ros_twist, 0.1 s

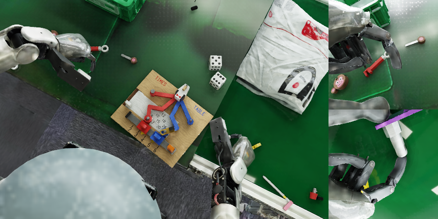R 442 -177 -51, 11 43 -90, 86 -50 -13, 47, tips 95 91 104, 39 154 136, 15 103 70, -4 109 76, -20 104 68. L 376 313 165, -26 -17 -95, -89 43 17, 39, tips 96 -102 97, 41 -150 135, 15 -102 70, -3 -112 70, -17 -107 70. Camera 141 -94 1157, 24 13 -96, 47 -88 0

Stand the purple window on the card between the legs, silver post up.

right_twist: {linear: {x: 0.004, y: 0.005, z: 0.078}, angular: {x: 0.00, y: 0.00, z: 0.00}}
right_gripper: {position: 0.000}
right_thumb: {thumb_x: 0.000, thumb_y: 0.000, thumb_z: 0.000}
right_index: {index_x: 0.000, index_y: 0.000, index_z: 0.000}
right_middle: {middle_x: 0.000, middle_y: 0.000, middle_z: 0.000}
right_ring: {ring_x: 0.000, ring_y: 0.000, ring_z: 0.000}
right_little: {little_x: 0.000, little_y: 0.000, little_z: 0.000}
left_twist: {linear: {x: -0.008, y: -0.128, z: 0.012}, angular: {x: -0.24, y: 0.41, z: 0.04}}
left_gripper: {position: 0.036}
left_thumb: {thumb_x: 0.000, thumb_y: 0.000, thumb_z: 0.000}
left_index: {index_x: 0.000, index_y: 0.000, index_z: 0.000}
left_middle: {middle_x: 0.000, middle_y: 0.000, middle_z: 0.000}
left_ring: {ring_x: 0.000, ring_y: 0.000, ring_z: 0.000}
left_little: {little_x: 0.000, little_y: 0.000, little_z: 0.000}
